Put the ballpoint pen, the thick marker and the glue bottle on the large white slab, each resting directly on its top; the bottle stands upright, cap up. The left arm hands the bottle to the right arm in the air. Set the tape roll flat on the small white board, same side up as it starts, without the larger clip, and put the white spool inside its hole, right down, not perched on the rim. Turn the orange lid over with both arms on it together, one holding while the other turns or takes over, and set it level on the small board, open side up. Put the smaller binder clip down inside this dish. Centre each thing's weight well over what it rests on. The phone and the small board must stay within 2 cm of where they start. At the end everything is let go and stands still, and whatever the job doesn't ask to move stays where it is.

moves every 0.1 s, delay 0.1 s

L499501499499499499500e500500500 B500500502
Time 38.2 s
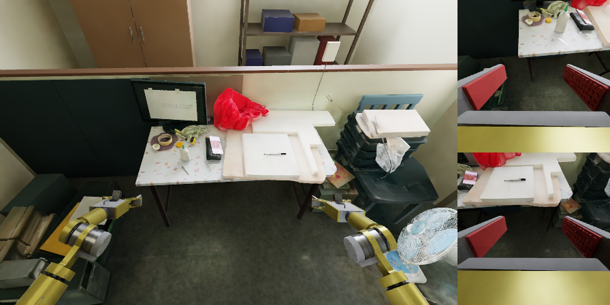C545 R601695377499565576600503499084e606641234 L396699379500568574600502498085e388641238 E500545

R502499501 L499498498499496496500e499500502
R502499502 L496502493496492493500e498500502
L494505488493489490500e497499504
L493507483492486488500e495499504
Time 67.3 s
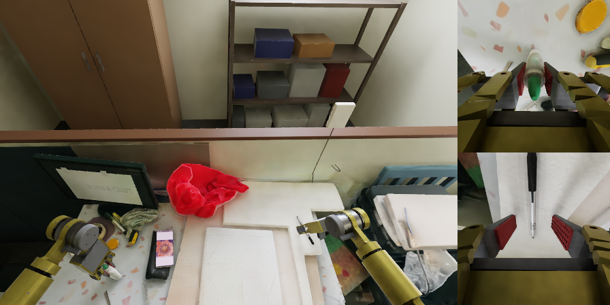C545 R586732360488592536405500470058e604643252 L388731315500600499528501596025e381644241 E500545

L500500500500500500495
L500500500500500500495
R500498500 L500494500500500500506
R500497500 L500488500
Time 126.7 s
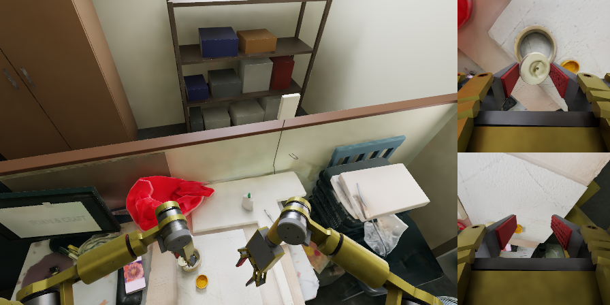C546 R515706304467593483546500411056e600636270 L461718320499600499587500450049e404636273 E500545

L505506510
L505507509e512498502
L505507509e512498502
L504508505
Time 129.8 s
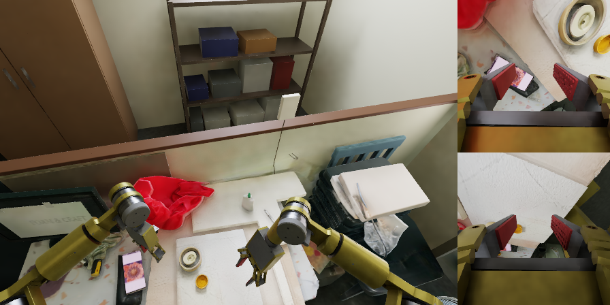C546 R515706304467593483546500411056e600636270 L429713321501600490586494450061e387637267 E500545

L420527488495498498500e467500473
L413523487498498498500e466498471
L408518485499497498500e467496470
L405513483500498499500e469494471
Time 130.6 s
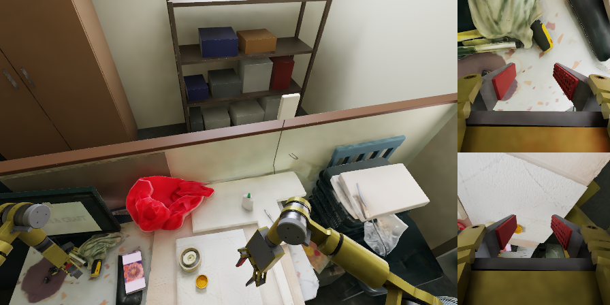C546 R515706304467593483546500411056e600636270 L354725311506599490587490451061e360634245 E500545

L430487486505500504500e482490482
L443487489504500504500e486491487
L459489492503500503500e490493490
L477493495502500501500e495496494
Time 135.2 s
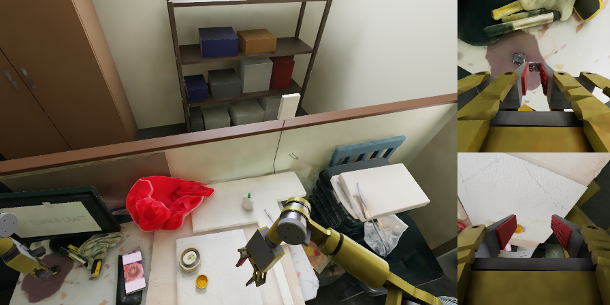C546 R515706304467593483546500411057e600636270 L336723311499600499581500442018e357632239 E500545

L537468508
L536468508
L536467508
L521482505
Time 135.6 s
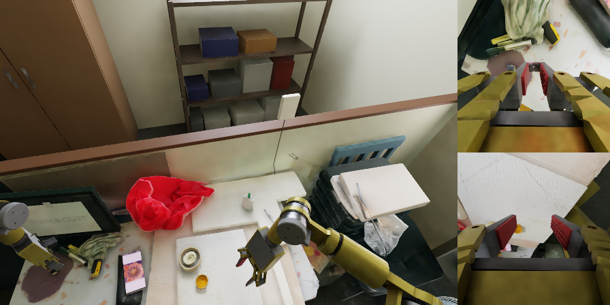C546 R515706304467593483546500411057e600636270 L352710313499600498581500442018e362635240 E500545

L505496503
hold
hold
L504502500e501500501
L516509498498502499500e505503502
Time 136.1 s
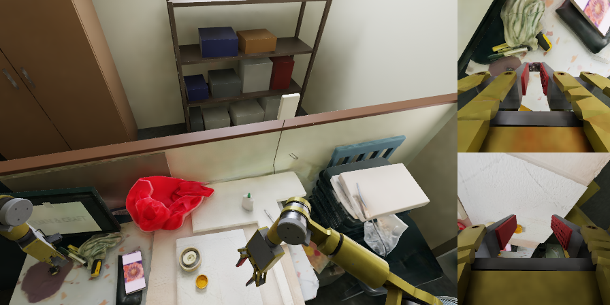C546 R515706304467593483546500411057e600636270 L356706314499600499581500441018e364636242 E500545

L531517496496504498500e512505506
L546522495495505498500e518508507
L560525493494507498500e523509509
L571526492494509497500e527509511
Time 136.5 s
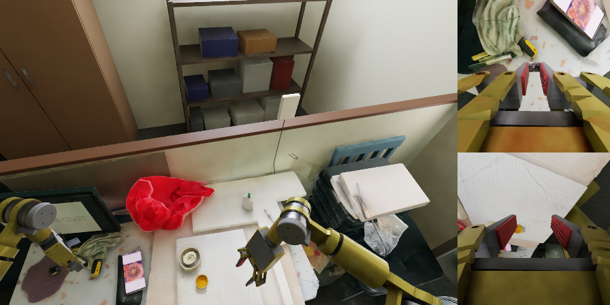C546 R515706304467593483546500411057e600636270 L372714311501600492577494437018e369638244 E500545

L579523491494510498500e532509512
L586519490495511499500e536509513
L590514491498513498500e538507512
L591507492500514499506e539505512
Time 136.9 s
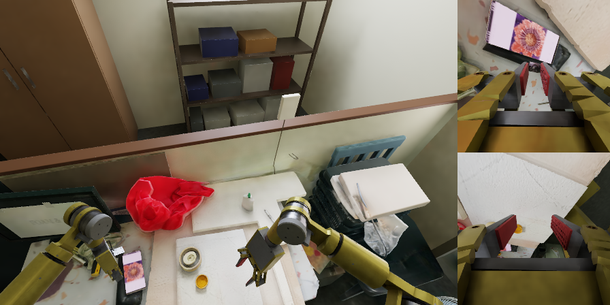C546 R515706304467593483546500411057e600636270 L406724307501599484566487426020e383642249 E500545

L589500493501514500500e541503514
L586494495503515499500e540500513
L580490496505514499500e538499510
L572486498507512499500e535497509
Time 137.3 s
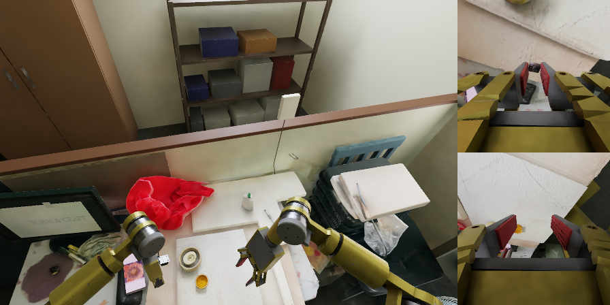C546 R515706304467593483546500411057e600636270 L443724303499599487549489413020e400643253 E500545

L562484499507510499500e530496508
L550485499506508499500e525496507
L537488500505506499500e518496505
L521492500503504500500e511497503
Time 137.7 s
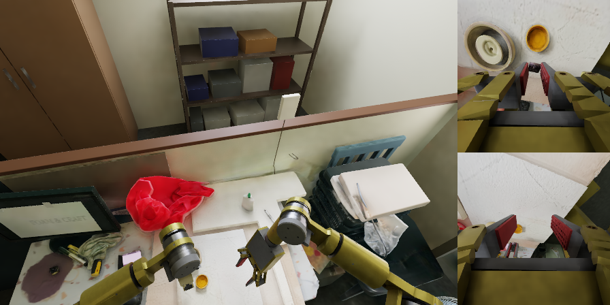C546 R515706304467593483546500411057e600636270 L468718302499600497536498407020e412642256 E500545

L507497500e505499501
hold
hold
hold
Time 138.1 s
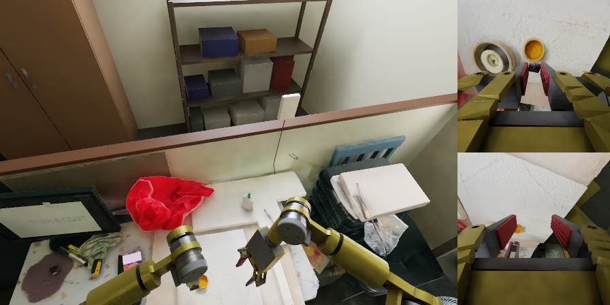C546 R515706304467593483546500411057e600636270 L472717302499600499534499406020e415641257 E500545

hold
L503504501
L507509503
L505506502
L504506502
L507510503
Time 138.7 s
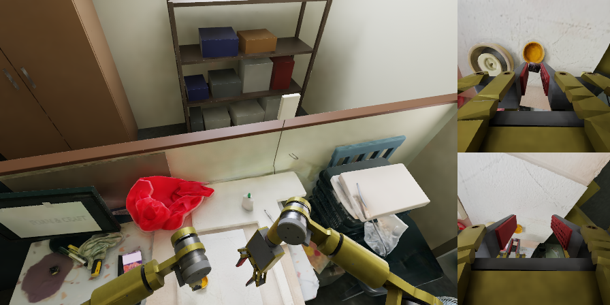C546 R515706304467593483546500411057e600636270 L474720303499600499533499406020e416641257 E500545

L504506502
L504505502
L507509503
L504506502
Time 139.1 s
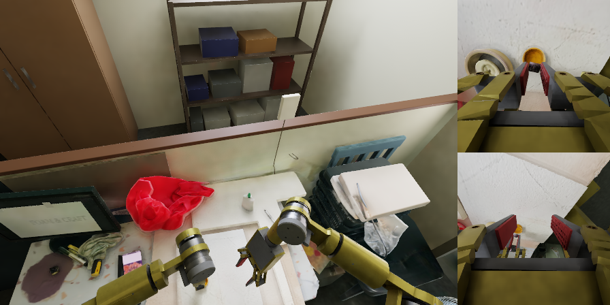C546 R515706304467593483546500411057e600636270 L476723304499600499533500406020e417640258 E500545

L501507501
L502512501
L501508500
L500504500
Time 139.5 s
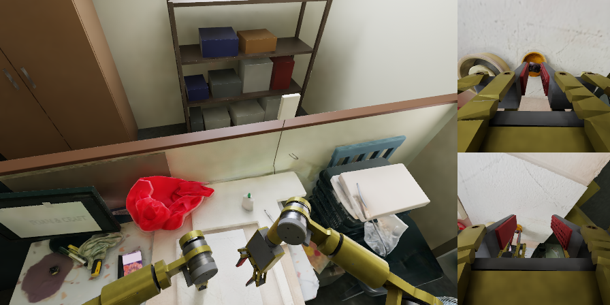C546 R515706304467593483546500411057e600636270 L477727304499600499533500406020e418640259 E500545

L500505500
L500503500500499500514
L500500500500499500508
L500500500500500500505
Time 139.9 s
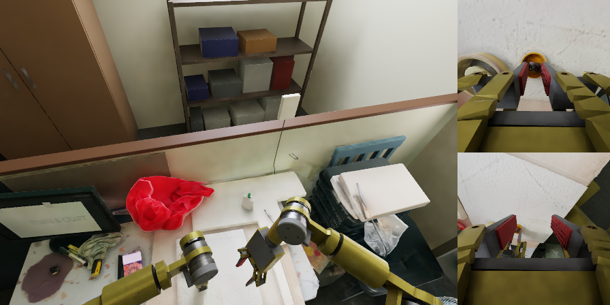C546 R515706304467593483546500411057e600636270 L477728304499600499534499406025e418640259 E500545

hold
hold
hold
L495485500
L489470498
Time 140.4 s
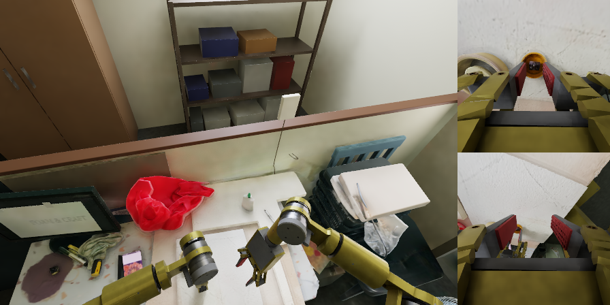C546 R515706304467593483546500411057e600636270 L477727304499600499534499406028e418640259 E500545

L480468496
L471470494e476506495
L467471494e475505495
L467470495
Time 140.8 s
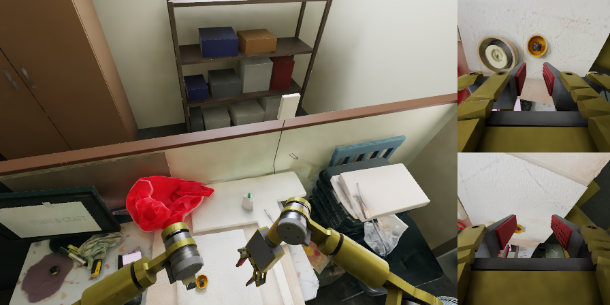C546 R515706304467593483546500411057e600636270 L467713303499600499534500406028e411642257 E500545

L468471494
L468471494
L482484496
L496497499
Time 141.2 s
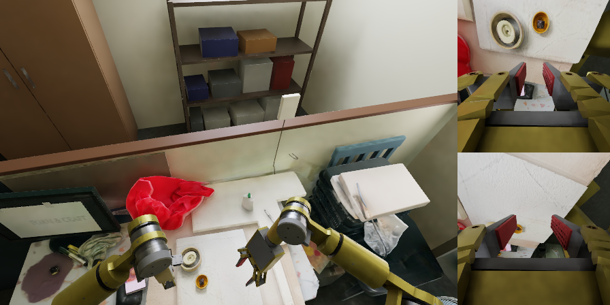C546 R515706304467593483546500411057e600636270 L454701301499600499535500406028e404643255 E500545

hold
hold
L499501502500498500500e499500499
L496504506500493499500e497501497
L491509511501485498500e494501494
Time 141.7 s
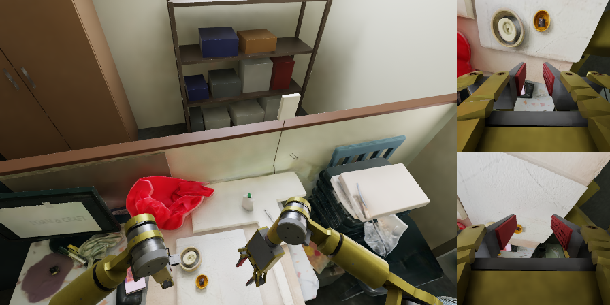C546 R515706304467593483546500411057e600636270 L453701302500600499537500407028e403643255 E500545

L484513517501478498500e492502491
L476516522501472497500e491502490
L468519526502467497500e488502487
L459521528503463498500e487502485
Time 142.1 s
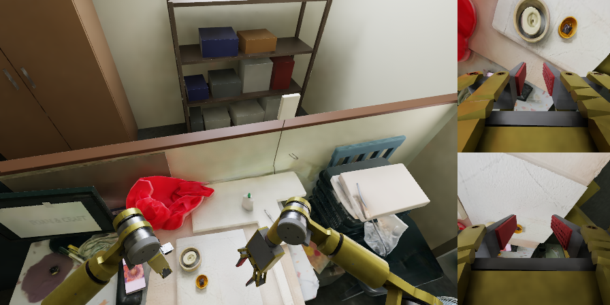C546 R515706304467593483546500411057e600636270 L446707310504600502569499427028e400644251 E500545

L449522529504460498500e487502483
L438522528505457498500e486501481
L428521526506455499500e486500480
L419519522507456499500e487500480
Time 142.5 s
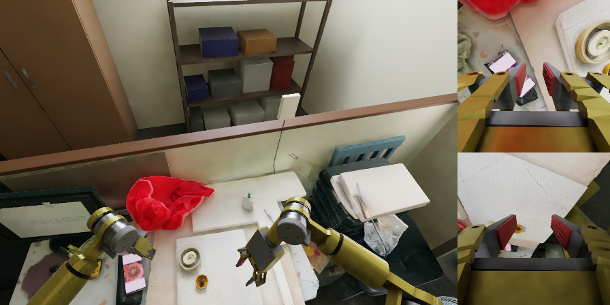C546 R515706304467593483546500411057e600636270 L422716324503599512599499484028e394644244 E500545

L412516517508457500500e487499480
L407512511509458501500e488498481
L406508505510460501500e489498481
L406503498510462501500e490497482
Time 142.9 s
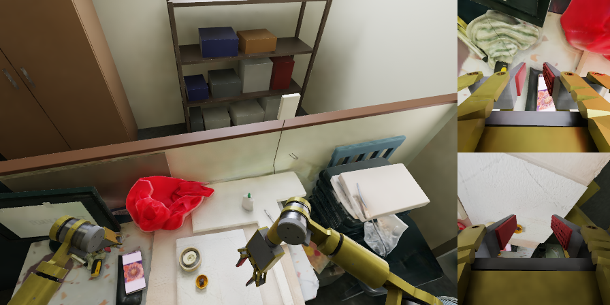C546 R515706304467593483546500411057e600636270 L384722332491597524587496549028e388644236 E500545

L410498493510466502500e492497484
L419495489510471503500e493497485
L430493488509475503500e494497486
L443493487507481502500e495498490
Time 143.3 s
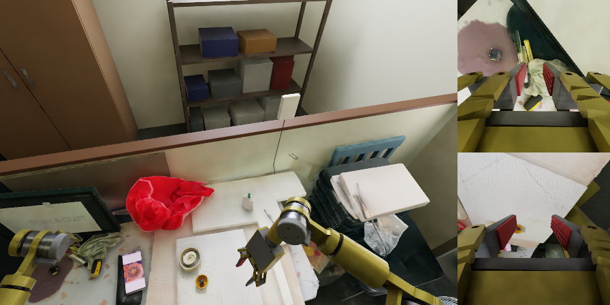C546 R515706304467593483546500411057e600636270 L347721330474592531553487584028e385643229 E500545

L459494490506487501500e497498492
L477496493504492501500e499499495
L492499497501497501500e500500498
hold
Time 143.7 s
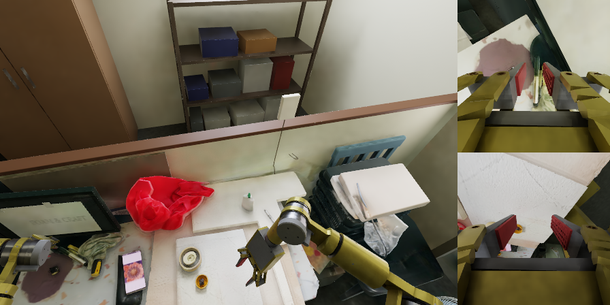C546 R515706304467593483546500411057e600636270 L332719327467589532538481591028e384642226 E500545

hold
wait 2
L497504502
L495509505
L495511506
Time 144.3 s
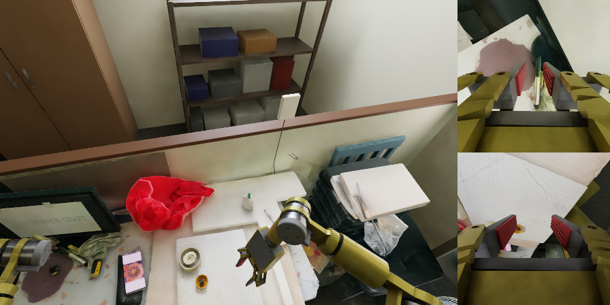C546 R515706304467593483546500411057e600636270 L331721327467589532538482591028e383642227 E500545

L495511506
L495510506
L495510506
L495511506
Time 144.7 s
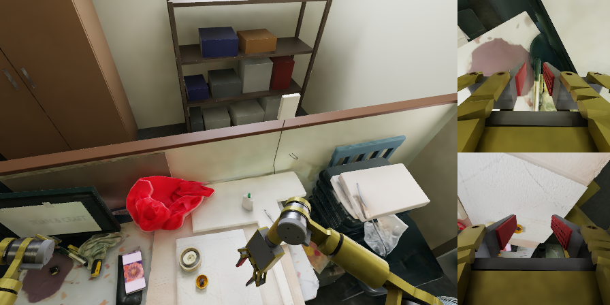C546 R515706304467593483546500411057e600636270 L329726330467589532538482591028e382642230 E500545

L495511506
L495510506
L495510506
L494511506
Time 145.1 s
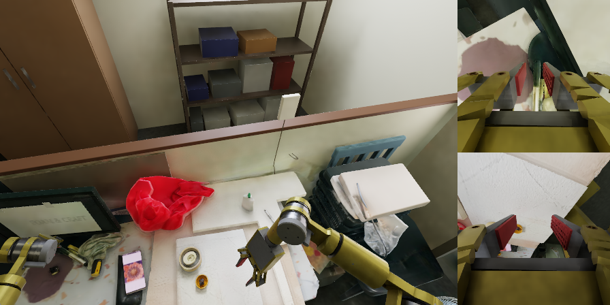C546 R515706304467593483546500411057e600636270 L327730333466589532538482591028e380642233 E500545

L494511506
L496511505
L498512504
L499512503
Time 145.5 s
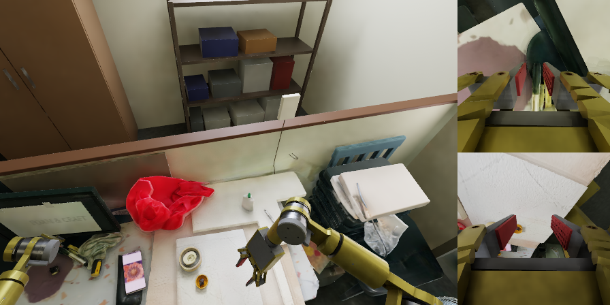C546 R515706304467593483546500411057e600636270 L325736335467589532538482591028e379641236 E500545

L500512503
L501509502
L501506501
L500503501500501500495
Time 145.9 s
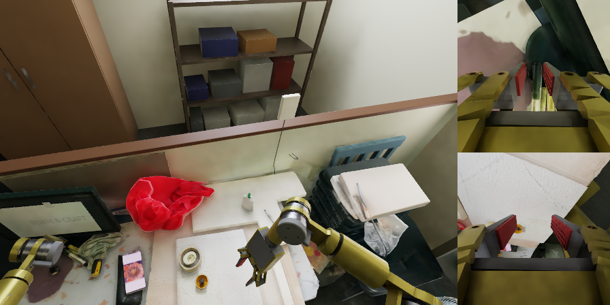C546 R515706304467593483546500411057e600636270 L324740336466589532538482591028e379641238 E500545

L500501501500501499495
L500501500500500500492
L500500500500500500492
L501500500500500500492
